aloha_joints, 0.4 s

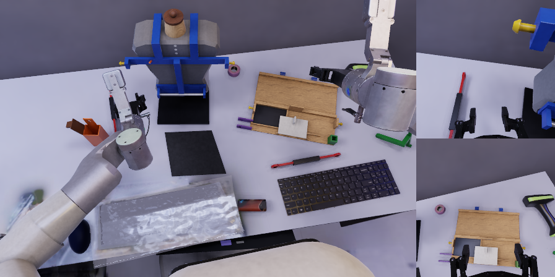R joints 101 80 -91 -129 143 19 -79, 440 -332 315, 67 -24 -71, -33 -94 0, 70. L joints -51 35 73 -90 -86 8 58, 605 161 103, 86 8 -51, 12 -99 3, 41. Camera 124 29 848, 38 -9 -92, -22 -98 0
[-0.885, 0.613, 1.270, -1.565, -1.497, 0.136, 1.005, 0.58, 1.763, 1.391, -1.582, -2.256, 2.497, 0.324, -1.385, 1.00]

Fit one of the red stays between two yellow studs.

[-0.900, 0.567, 1.204, -1.420, -1.605, 0.245, 1.017, 0.59, 1.763, 1.391, -1.582, -2.256, 2.497, 0.324, -1.385, 1.00]
